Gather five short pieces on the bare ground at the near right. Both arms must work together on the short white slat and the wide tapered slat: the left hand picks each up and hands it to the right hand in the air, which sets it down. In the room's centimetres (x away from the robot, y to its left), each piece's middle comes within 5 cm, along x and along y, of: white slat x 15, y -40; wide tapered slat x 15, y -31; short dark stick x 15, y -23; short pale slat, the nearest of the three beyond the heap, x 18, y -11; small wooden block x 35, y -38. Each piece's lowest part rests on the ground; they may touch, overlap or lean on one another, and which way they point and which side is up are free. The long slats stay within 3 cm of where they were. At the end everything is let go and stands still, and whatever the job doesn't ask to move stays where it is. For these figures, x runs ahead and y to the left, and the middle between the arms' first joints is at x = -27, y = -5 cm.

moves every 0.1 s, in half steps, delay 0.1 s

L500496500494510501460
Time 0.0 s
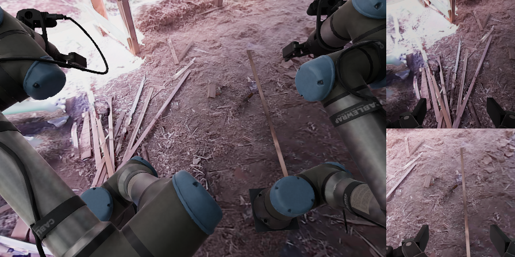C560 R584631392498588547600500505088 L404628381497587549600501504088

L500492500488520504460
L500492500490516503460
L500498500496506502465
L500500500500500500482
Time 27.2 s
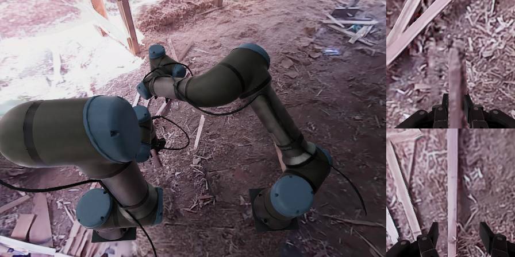C560 R456752444496600491592500462063 L452746359502600497592500538026

R660528591507480501500
R682528593508478498500
R696528589508476498500
R698528577507476496500
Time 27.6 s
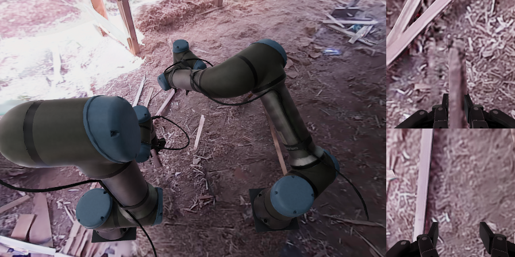C560 R485756461497600496597502474063 L452746359502600497592500538026

R690526561505476497500
R665522545505480497500
R631516532504484498500
R585512518503490496500
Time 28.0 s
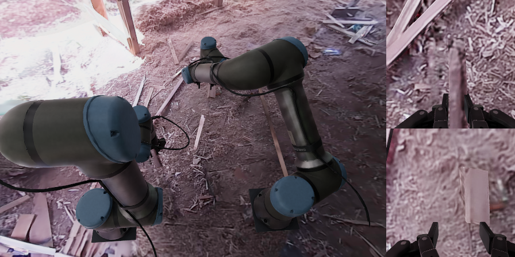C560 R517760472499600499599501488063 L452746359502600497592500538026

R540506506
R512504501
R504502498
R504502498
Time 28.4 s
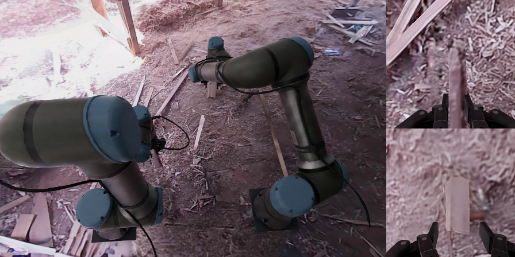C560 R525761473500600500600500491063 L452746359502600497592500538026

R504502498
R504502500
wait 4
R500524500
R499568498500498500500
R499586498
R498558496
R497518499
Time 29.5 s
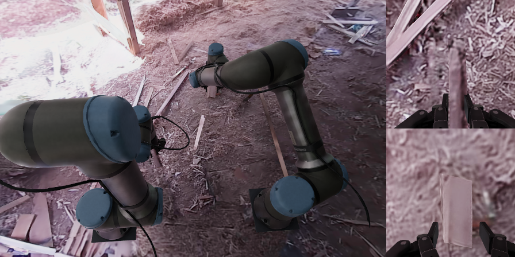C560 R525771473500600500600500492063 L452746359502600497592500538026

hold
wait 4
R499508498
R499512498
R500510500
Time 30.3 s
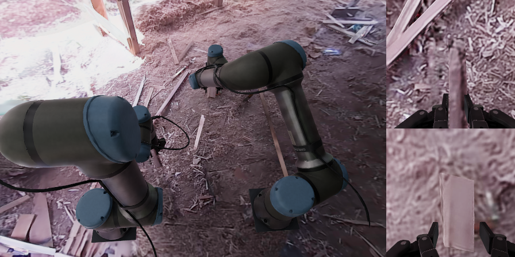C560 R525773473500600500600500492063 L452746359502600497592500538026

R500508500
R500504500500498500460
R500502500500498500460
R500500500500498500460
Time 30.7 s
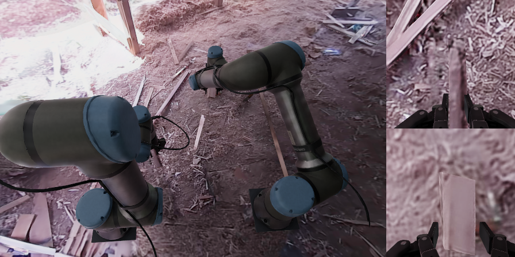C560 R525774473500600500600499492056 L452746359502600497592500538026

R501500502500500500460
R501500502500500500460
R500500500500500500460
R500500500500500500460
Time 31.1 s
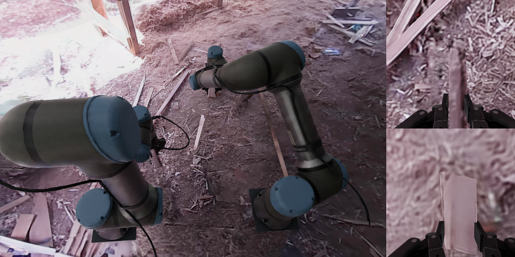C560 R525774473500600500600500493045 L452746359502600497592500538026

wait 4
R500488500
R500476500
R500438500
R500410500
R500404500
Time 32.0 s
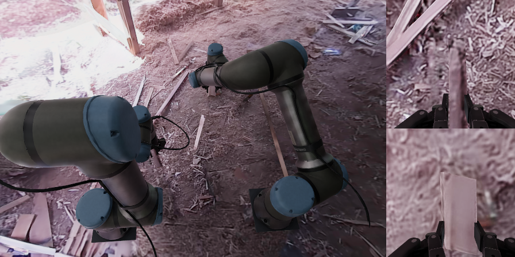C560 R525768473501600500600499493045 L452746359502600497592500538026

R500420500
R500456500
R500480500
hold
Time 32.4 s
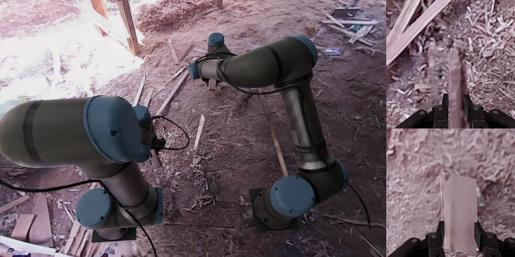C560 R525756473501600500600499493045 L452746359502600497592500538026

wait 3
R504498500500504500490
R518502495500514500490
R536508487502526499490
R556512477504540498490
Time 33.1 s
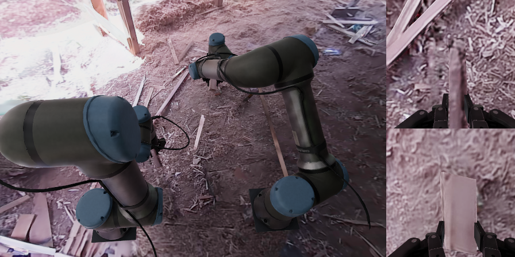C560 R526756472501600500599499488045 L452746359502600497592500538026

R570514469504550498490
R582514462504560500490
R589516454504566500490
R594514447506570499490
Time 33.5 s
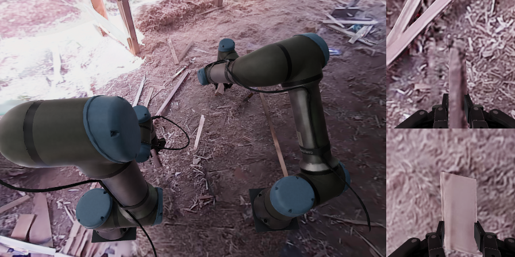C560 R539759466502600502590499456045 L452746359502600497592500538026

R596514441506572499490
R594512438506572499490
R588510436504570500490
R580508438505566502490
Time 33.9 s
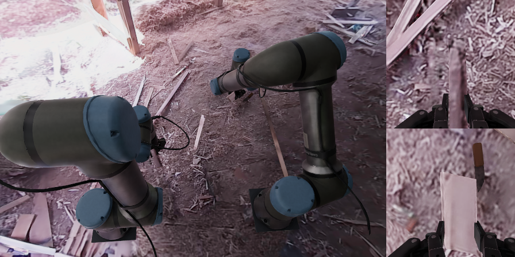C560 R556761455504600505561501421045 L452746359502600497592500538026

R572506443505558502490
R559504450505548502490
R544502460504536500490
R528502476502524499490
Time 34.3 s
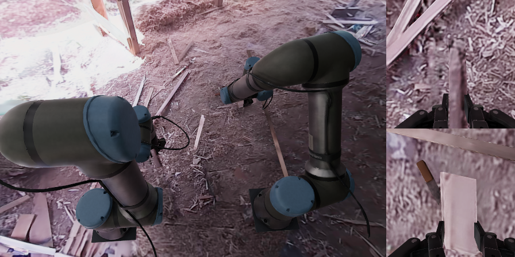C560 R569763445505600506530504405045 L452746359502600497592500538026

R512500489500510500490
R504500498
hold
hold
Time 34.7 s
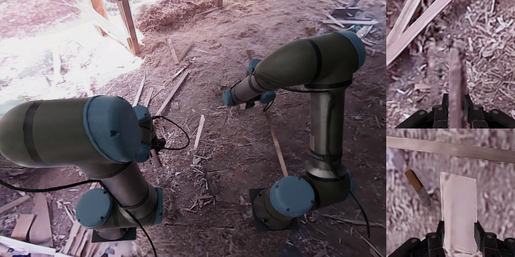C560 R571763443505600506523505403045 L452746359502600497592500538026

hold
R501512502
R500522500
R500532500
R500532500
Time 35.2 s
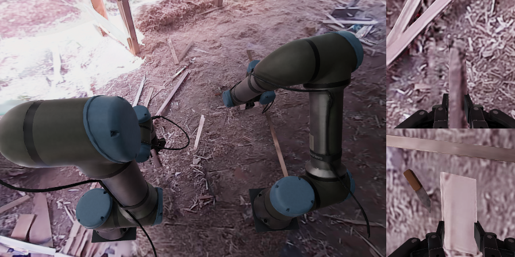C560 R571765443505600507523505403045 L452746359502600497592500538026

R500526500
R500518500
R500508500500500500514
R500504500500500500512
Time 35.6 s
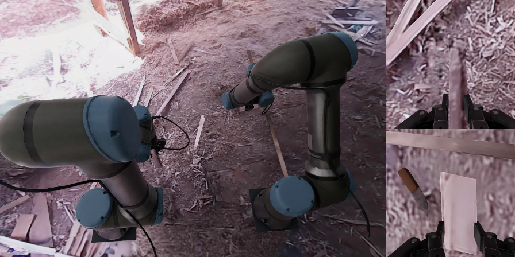C560 R571769443505600506523505403045 L452746359502600497592500538026

R500494500500500500512
R500486500500500500509
R499454498
R501430497
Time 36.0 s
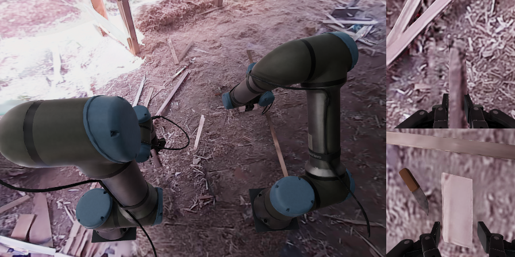C560 R571767443505600507523505403057 L452746359502600497592500538026

R504396498500500500488
R506382499500500500488
R514368497500500500488
R520368496
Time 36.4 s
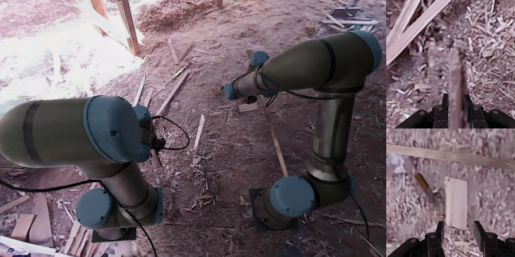C560 R572749443505600506523505403046 L452746359502600497592500538026

R528370494
R532372492
R534374491
R532376492
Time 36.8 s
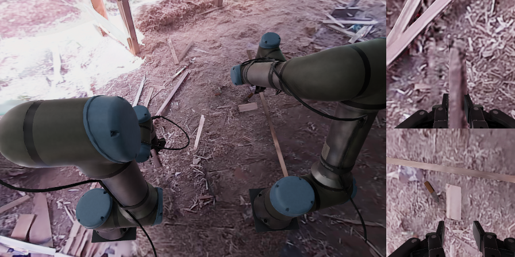C560 R577725441506600506523505403045 L452746359502600497592500538026

R520422496
R508466498
hold
hold
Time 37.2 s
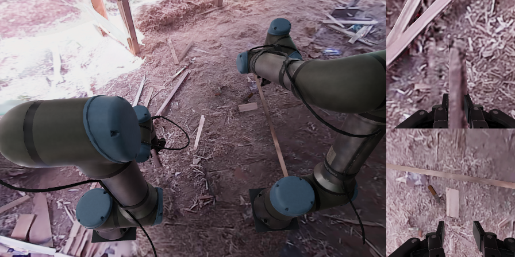C560 R580712440505600507523505403045 L452746360502600497592500538026

L504500507
L518500529500502500490
L538500557498504501490
L565502583498508501490
L592506598497510499490
L620514608499510498490
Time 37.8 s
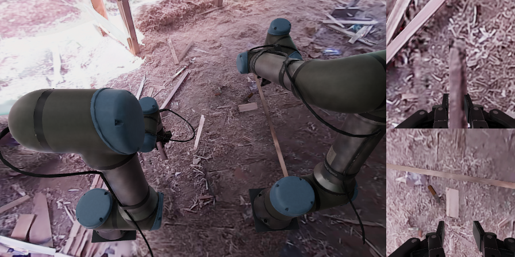C560 R580712440505600506523505403045 L460746371501600496594500535026

L647522607497510499490
L671528598497512499490
L689534580497512499490
L696540560497512499490
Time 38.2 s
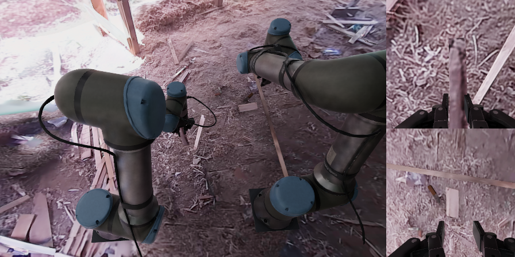C560 R580712440505600506523505403045 L488750390502600495596500528026

L693546537496512500490
L680546517496510500490
L655542500497508499490
L619534493498506501490
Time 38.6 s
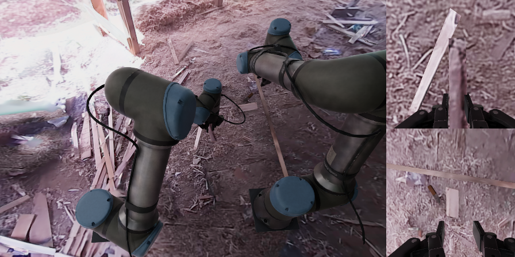C560 R580712440505600506523505403045 L522757397502600493598500521026

L573524492
L532512496
L506504499
hold
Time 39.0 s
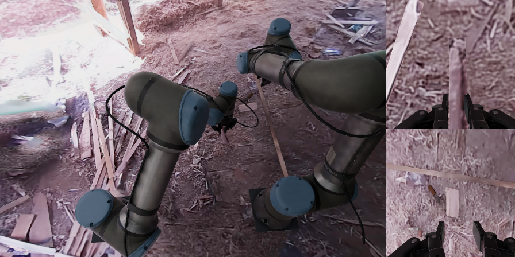C560 R580712440505600506523505403045 L535761396501600493598500519026

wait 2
L499510498
L499518498
L497524499
L497526499
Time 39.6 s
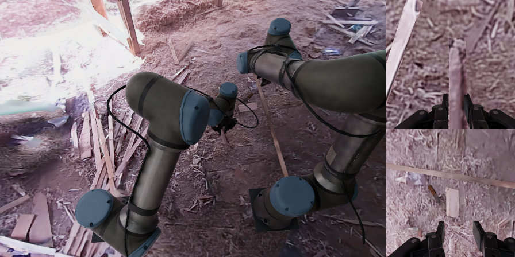C560 R580712440505600506523505403045 L535762396501600493598500519026

L497526499
L497524499
L498518501
L498514501
